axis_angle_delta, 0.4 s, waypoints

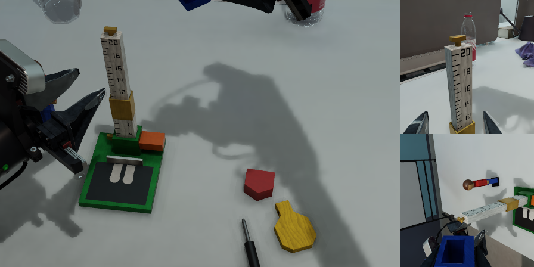R 449 6 286, 19 79 -58, -8 -57 -82, 26. L 397 138 169, 79 -61 -1, -61 -79 -2, 43. Camera -31 -29 623, 63 5 -77, 7 -100 0

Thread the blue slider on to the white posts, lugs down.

right position: 1.1 5.5 4.4; rotation: 0.18 -0.85 0.49 47.8; gripper: 0.0
left position: 0.0 0.0 0.0; rotation: -0.90 0.40 -0.16 1.1; gripper: 4.4
